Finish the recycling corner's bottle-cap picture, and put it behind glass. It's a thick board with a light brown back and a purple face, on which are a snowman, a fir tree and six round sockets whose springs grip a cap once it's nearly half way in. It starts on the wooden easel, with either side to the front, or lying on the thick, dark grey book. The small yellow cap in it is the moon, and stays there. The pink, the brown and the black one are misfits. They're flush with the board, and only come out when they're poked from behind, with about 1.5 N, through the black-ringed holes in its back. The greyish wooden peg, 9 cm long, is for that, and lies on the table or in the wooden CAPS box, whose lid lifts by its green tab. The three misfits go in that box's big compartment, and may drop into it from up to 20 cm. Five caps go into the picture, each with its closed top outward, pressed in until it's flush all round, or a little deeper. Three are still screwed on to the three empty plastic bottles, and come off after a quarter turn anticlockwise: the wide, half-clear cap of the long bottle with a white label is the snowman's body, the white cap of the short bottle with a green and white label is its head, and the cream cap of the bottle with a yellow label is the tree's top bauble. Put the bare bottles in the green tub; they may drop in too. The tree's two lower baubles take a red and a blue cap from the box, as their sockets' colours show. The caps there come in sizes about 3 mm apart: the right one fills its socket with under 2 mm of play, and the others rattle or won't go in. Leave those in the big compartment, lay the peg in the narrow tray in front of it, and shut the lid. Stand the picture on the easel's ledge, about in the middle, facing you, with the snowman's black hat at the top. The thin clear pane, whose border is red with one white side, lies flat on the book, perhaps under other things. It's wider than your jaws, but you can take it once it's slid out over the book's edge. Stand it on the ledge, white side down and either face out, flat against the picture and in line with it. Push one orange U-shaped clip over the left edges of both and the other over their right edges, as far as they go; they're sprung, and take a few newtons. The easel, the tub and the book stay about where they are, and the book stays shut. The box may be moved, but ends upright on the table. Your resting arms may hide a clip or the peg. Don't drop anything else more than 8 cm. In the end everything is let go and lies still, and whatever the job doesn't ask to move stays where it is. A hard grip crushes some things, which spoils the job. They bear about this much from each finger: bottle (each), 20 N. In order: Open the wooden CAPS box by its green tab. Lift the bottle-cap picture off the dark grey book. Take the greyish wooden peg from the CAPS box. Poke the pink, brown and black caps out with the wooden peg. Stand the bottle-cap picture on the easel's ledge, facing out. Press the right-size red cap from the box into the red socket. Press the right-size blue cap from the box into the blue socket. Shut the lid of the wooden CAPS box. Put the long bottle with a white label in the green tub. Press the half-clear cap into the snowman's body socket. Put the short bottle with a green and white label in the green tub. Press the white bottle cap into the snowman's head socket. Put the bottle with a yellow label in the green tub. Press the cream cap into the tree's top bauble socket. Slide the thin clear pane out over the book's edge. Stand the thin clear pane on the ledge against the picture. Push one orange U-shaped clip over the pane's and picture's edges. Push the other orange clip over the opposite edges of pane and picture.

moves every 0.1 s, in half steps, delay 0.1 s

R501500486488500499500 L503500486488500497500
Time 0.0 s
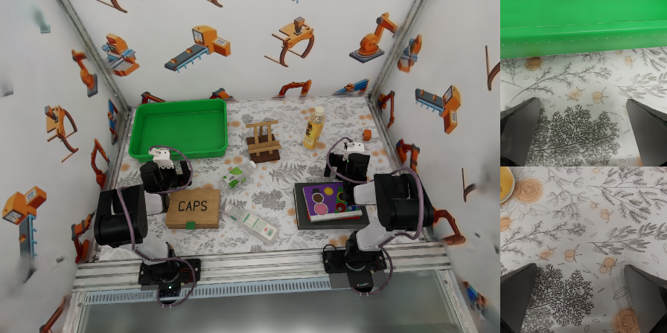C559 R589733395511548587599497489096 L427732388510542590599490494096

R499502472478500501500 L505498470478500497500
R508488466472506505500 L510486450472498499500
R514478465470512509500 L515468441472496501500
R522482455463526518500 L518466415466494506500
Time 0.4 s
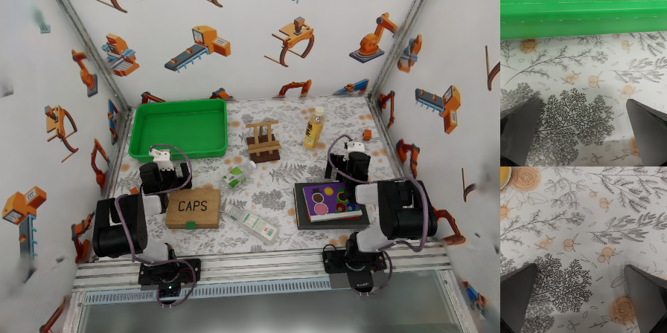C559 R589732392511555583599497489096 L428731383511550586599487495096

R531490443459538528500 L527474387457494510500
R533492425450554538500 L530478361451494516500
R534488411446564542500 L529476345447492518500
R528476403446572544474 L523476341445488517460
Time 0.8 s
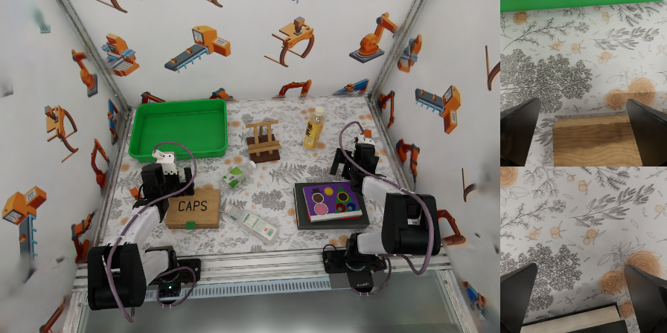C559 R593729387516570569596506472096 L434723369509561579600493495096

R525468397446578542474 L515476341445484517460
R517462391448582540486 L509486342443482515472
R511456388450584538500 L503490344443478515491
R505456386452584536500 L516478371458480506495
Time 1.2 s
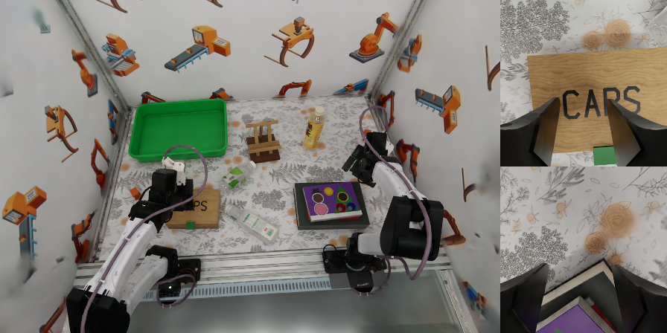C559 R598722378519587546578515439071 L442717349505576564600498494051

R501456386452582534500 L533462397472482497500
R495464392454580534500 L522482421480486499500
R489472395456578534500 L503510432482488505500
R488484417462566532500 L484520453486486507500
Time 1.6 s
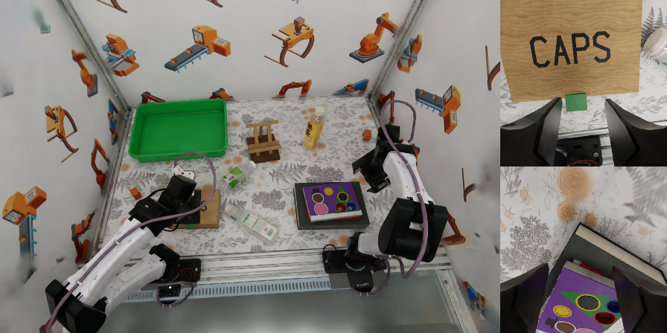C559 R601715367518596523546513412071 L450714334507585552600496493048

R487492437471556531500 L477514469492486508500
R484510453477542525500 L477510481496490508500
R482526459481532519500 L481508485496492508500
R484524465483520513500 L481508485496494508500
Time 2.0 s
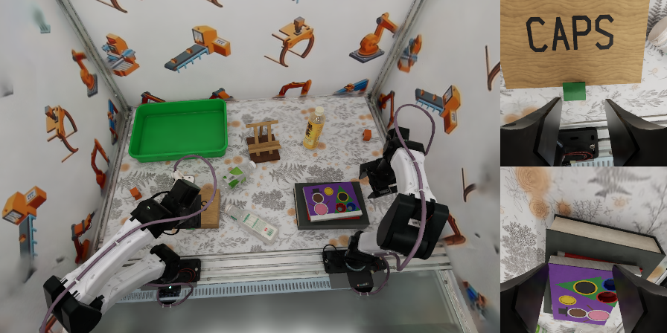C559 R602715360512599510521507402071 L450715331504587550600496497048

R483520467483514511500 L483508485496496508500
R487510475488508509500 L485506487498498506500
R489506477490506508500 L490504492
R489506477490506508500 L494502496
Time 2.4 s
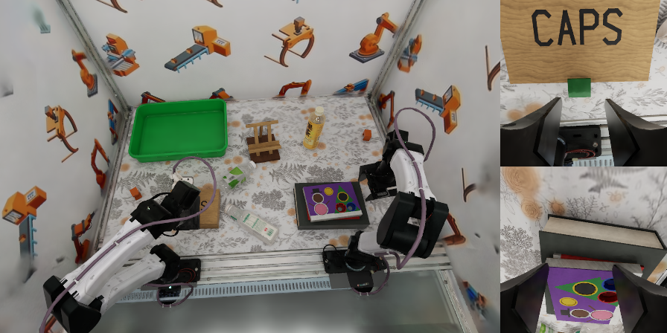C559 R601717359510599507516506401071 L448716330502587549600499499048

R491506478490506508500
R491506478490504508500
R491506480490502506500
R493502486494500504500
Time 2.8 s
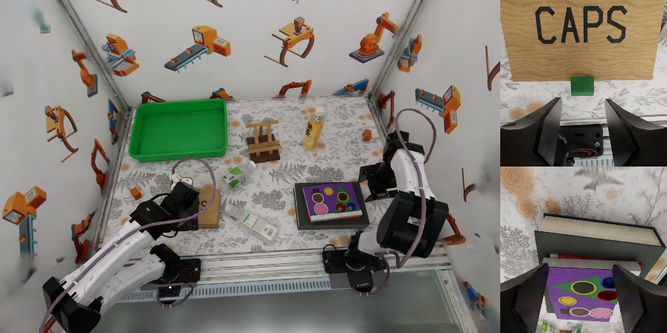C559 R601718357507600505514504401071 L447716329501587549600500499048

R496500492
R498500496
hold
hold
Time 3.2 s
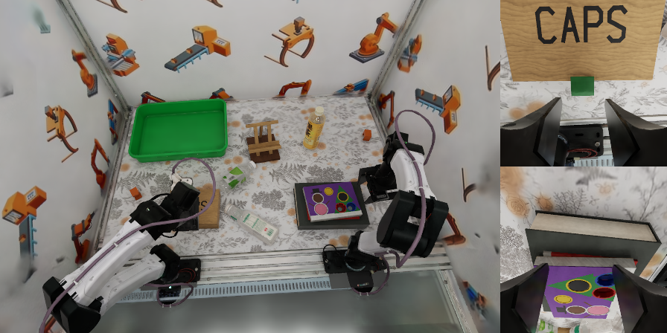C559 R600718356506600502513501401071 L447716329501587549600500499048

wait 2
L502504504
L502512508
L504518510500498498500
L505518514
L509518520506500494500
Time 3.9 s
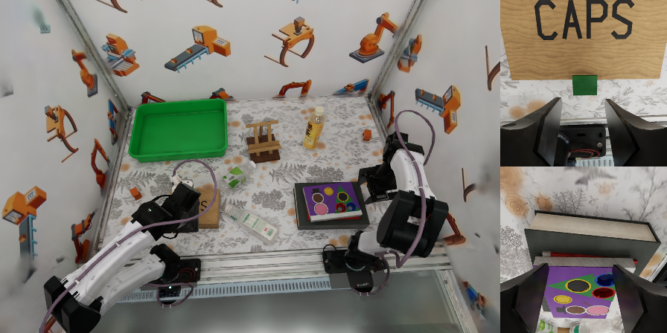C559 R600718356506600502513501401071 L446718328499588547600501500048

L511518521508500492500
L511516521506502492500
L513510521506502492500
L513506521506502492500
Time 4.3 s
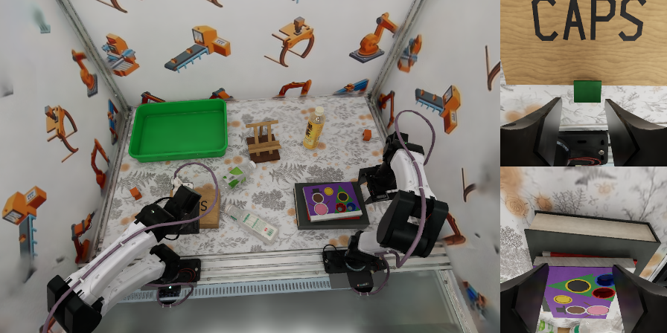C559 R600718356506600502513501401071 L446723329498589546600502501048

L513508515506504494500
L511512513504504494500
L512510511504504494500
L511504513504504494500
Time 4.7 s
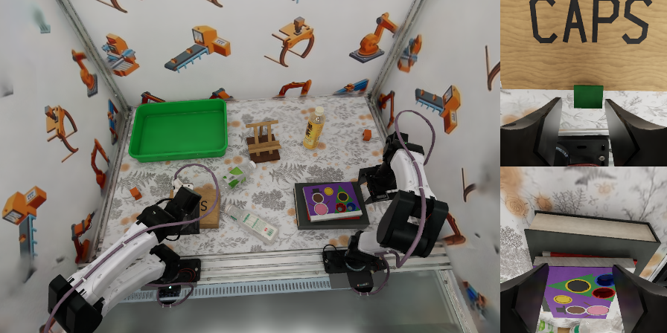C559 R600718356506600502513501401071 L446725329498589546600502501048

L513498515504504494500
L513494515504504494500
L513496515504504494500
L513494515504504494500
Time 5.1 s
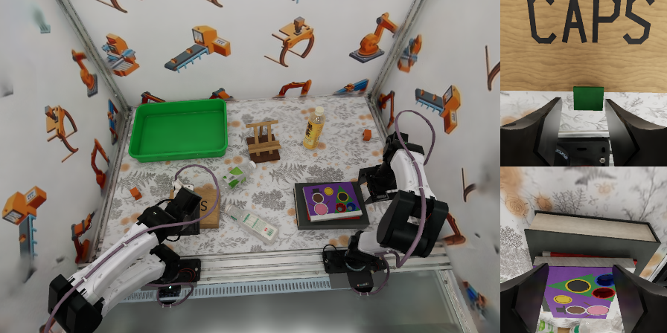C559 R600718356506600502513501401071 L446726329498589546600502501048

L511494513504504494500
L512494511504502494500
L508496508502502494500
L506498506
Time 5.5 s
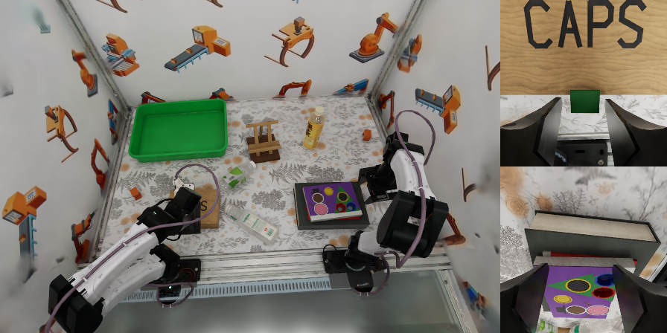C559 R600718356506600502513501401071 L447725330500588548600500500048

L504498502
hold
hold
hold
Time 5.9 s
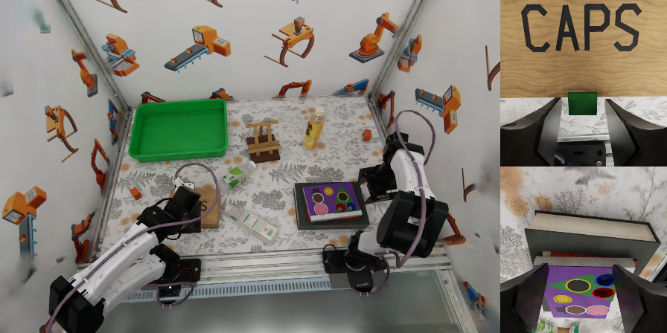C559 R600718356506600502513501401071 L447725331501588548600499500048

L500498500500500500495
L500500500500500500495
L500500500500500500495
L500498500500500500495
L500498500500500500495
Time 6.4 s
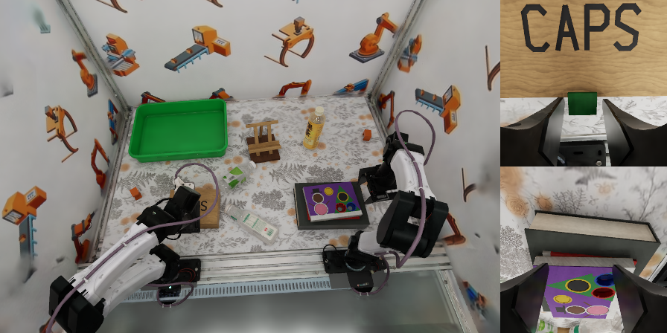C559 R600718356506600502514501401071 L447725331501588548600499500041

L500498500500498500495
L500498500500500500495
L500498500502498500495
L498498500502498500495
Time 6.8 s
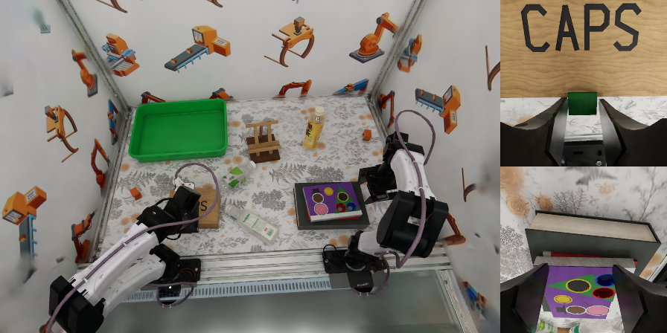C559 R600718356506600502514502401071 L447725331501588548600499500034

L498500500500498502495
L498500500500498502495
L498500500500498502495
L498498500502498500495
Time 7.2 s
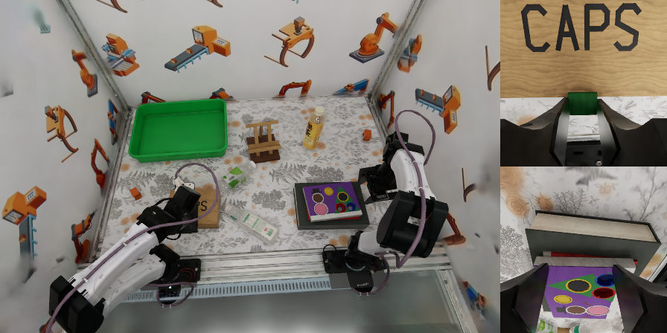C559 R600718356506600502514502401071 L447725331501588548600499500030

L498498500502498500495
L498500500500498500508
hold
hold
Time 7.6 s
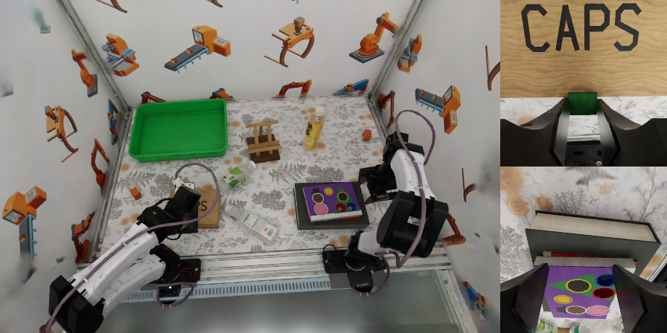C559 R600718356506600502514502401071 L447725331501588548600499500030

hold
L494482494492500502500
L491466488486500503500
L494440494482502503500
L498428502482502501500
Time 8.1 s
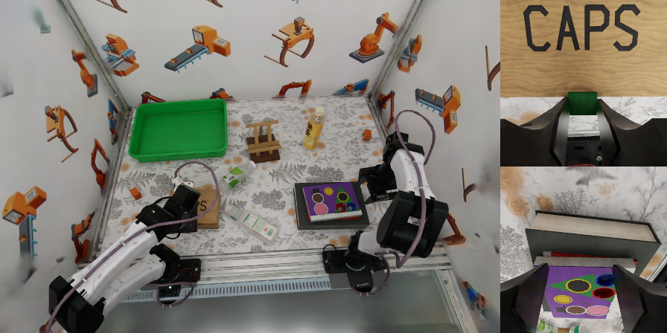C559 R600718356506600502514502401071 L447722330500588547600500500030

L500426510482504499500
L499428516482506499500
L499432524482508499500
L501434528482508499500
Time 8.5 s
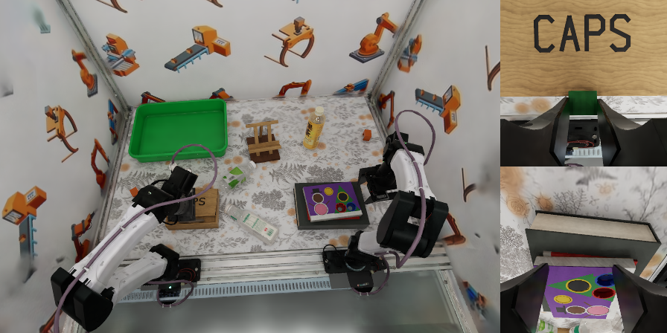C559 R600718356506600502514502401071 L447711334499592539600500503030

L500438536484508497500
L500442540484510497500
L500450546486510497500
L500454550488510497500
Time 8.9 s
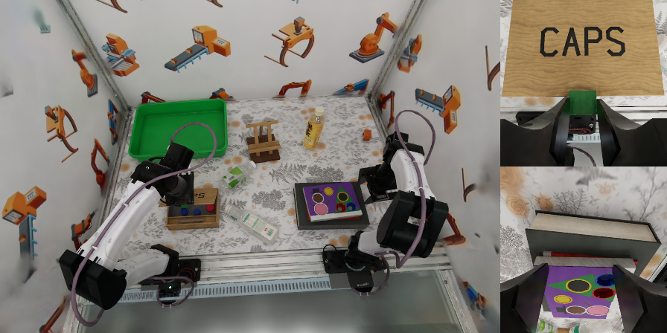C559 R600718356506600502514502401071 L447701342499595533600500504030

L501472532492510498500
L501484514496510498500
L502494500496510498516
L500496498496508498516
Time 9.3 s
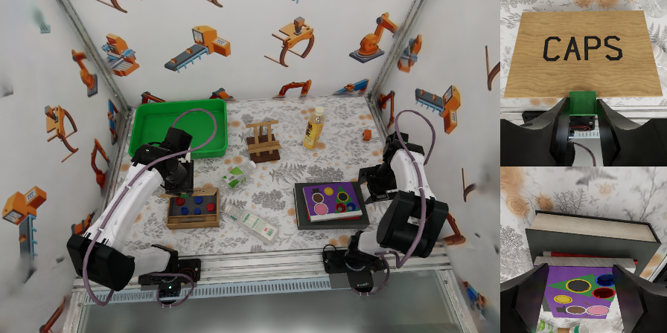C559 R600718356506600502514502401071 L447697347499595530600500504033

L500496498496508498510
L500500496496508498500
L500500496496506498500
L500500494496504500500
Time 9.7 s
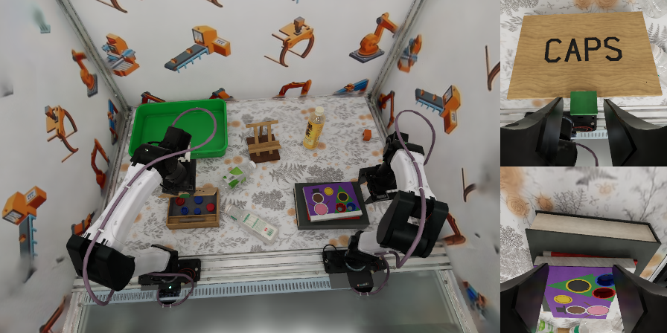C559 R600718356506600502514502401071 L447696347499595531600500502045

L502500496
hold
L500502496
L500502496
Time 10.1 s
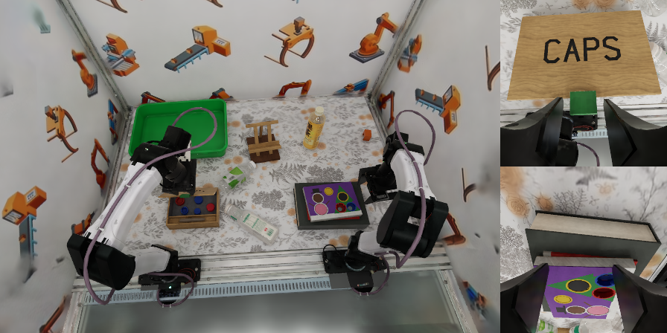C559 R600718356506600502514502401071 L447696348500595530600500500045

hold
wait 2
L500504492514490503500
L499504484526482503500
L503514480546484502500
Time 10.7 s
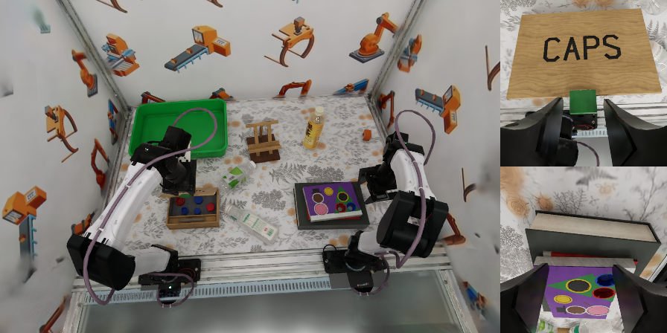C559 R600718356506600502514502401071 L447696346500595530600500500045

L506520494562488499500
L504536510558490499500
L499546524548490498500
L502516554530492495500
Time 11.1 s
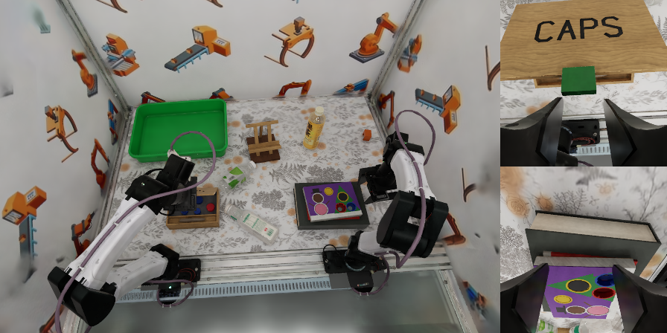C559 R600718356506600502514502401071 L447702338500588548600501499045

L508482576516496493500
L510460587496496492500
L510456585476500493500
L506464580464502494500
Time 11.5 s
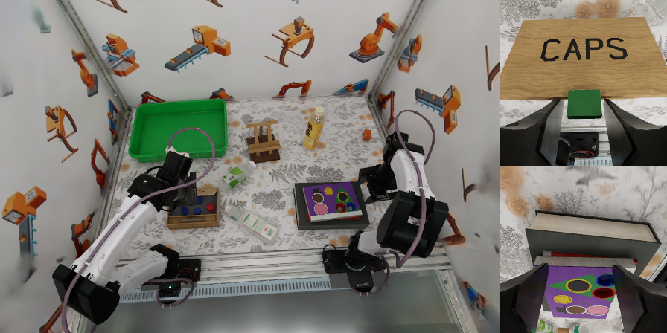C559 R600718356506600502514502401071 L447701346498588548600500503045

L499474572458502496500
L495484566460502496500
L493490562460502498500
L494500554464502498500
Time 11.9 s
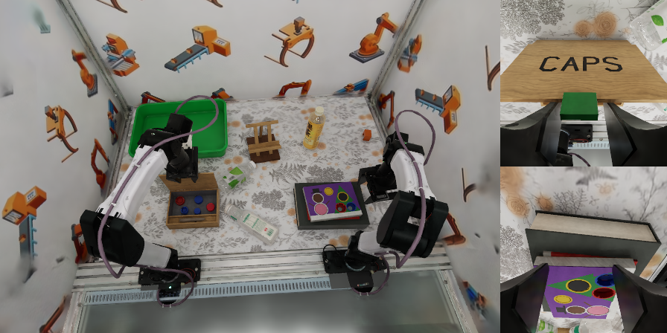C559 R600718356506600502514502401071 L447697362499596528600500505045

L496504550468502499500
L496508540476502497500
L496508536482502497500
L495506518488502497500
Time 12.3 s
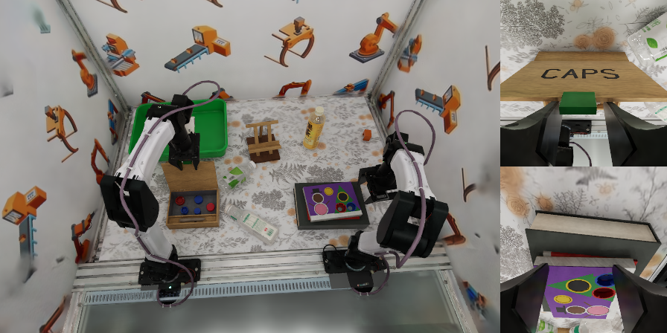C559 R600718356506600502514502401071 L447698373499599515600500505045

L496504504492502500500
L496504496
L496504500
L496504500
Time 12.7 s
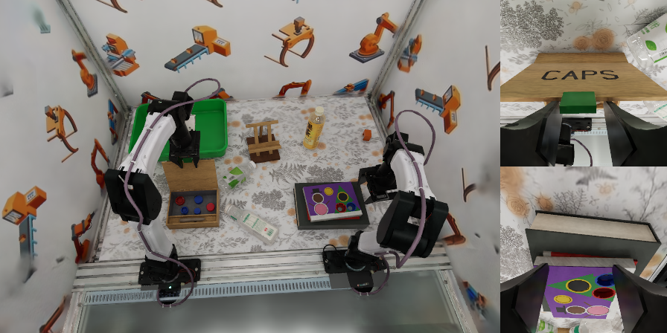C559 R600718356506600502514502401071 L446698374500599512600499504045

L496504500
L496504500
L496504500
hold
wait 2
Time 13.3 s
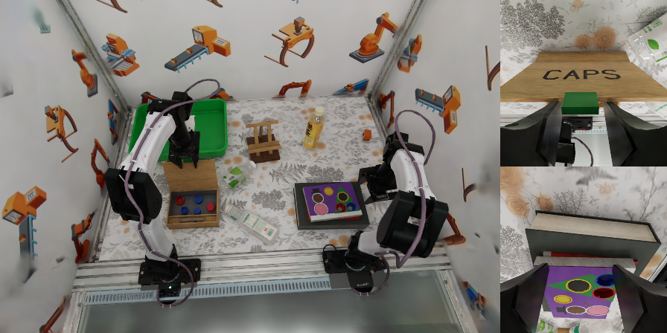C559 R600718356506600502514502401071 L446698374500599510600500504045

hold
R500508500 L504482492
R498514500500500498500 L507464484
R498520498 L527458473500504490500
R498518498 L548462462501506482500
R498516500 L568472453499510472500
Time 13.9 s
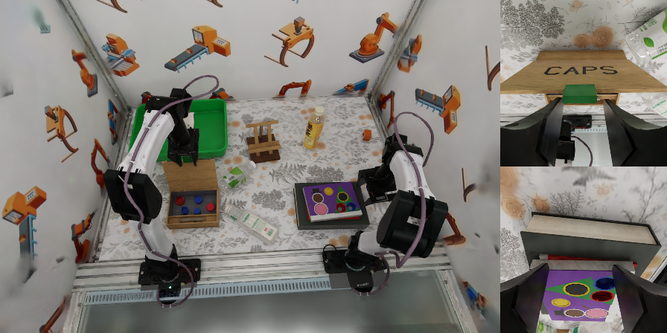C559 R600720355506600502514501401071 L447695374502599511600498504045

R498514502 L586468450504512466500
R498516502 L607468447506516456500
R498516502 L622470450508518448500
R500510504 L648478463513516437500
